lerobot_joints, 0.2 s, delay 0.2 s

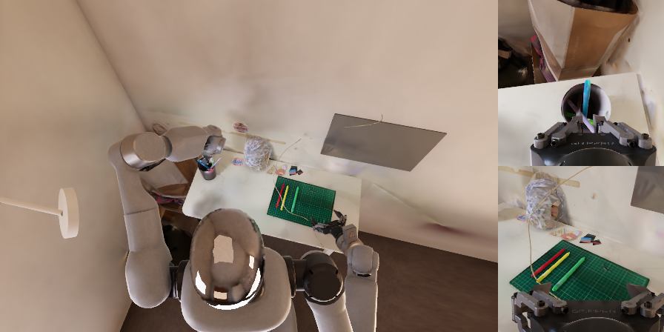R joints -121 74 72 134 20 -32 -38, 297 -347 163, 79 21 -58, 25 -97 -1, 102. L joints -50 -79 122 -83 133 -22 -41, 586 153 154, 24 19 -95, 89 -43 14, 15. Camera -121 -45 1330, 50 0 -87, -4 -100 -2
{"right_j1.pos": -120.7, "right_j2.pos": 73.5, "right_j3.pos": 71.5, "right_j4.pos": 134.1, "right_j5.pos": 19.7, "right_j6.pos": -31.5, "right_j7.pos": -38.4, "right_grip.pos": 100, "left_j1.pos": -49.9, "left_j2.pos": -79.0, "left_j3.pos": 122.0, "left_j4.pos": -83.2, "left_j5.pos": 133.4, "left_j6.pos": -22.3, "left_j7.pos": -41.1, "left_grip.pos": 15}

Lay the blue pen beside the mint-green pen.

{"right_j1.pos": -120.7, "right_j2.pos": 73.5, "right_j3.pos": 71.5, "right_j4.pos": 134.1, "right_j5.pos": 19.7, "right_j6.pos": -31.5, "right_j7.pos": -38.4, "right_grip.pos": 100, "left_j1.pos": -47.9, "left_j2.pos": -78.8, "left_j3.pos": 120.7, "left_j4.pos": -81.1, "left_j5.pos": 137.1, "left_j6.pos": -22.1, "left_j7.pos": -43.8, "left_grip.pos": 16}
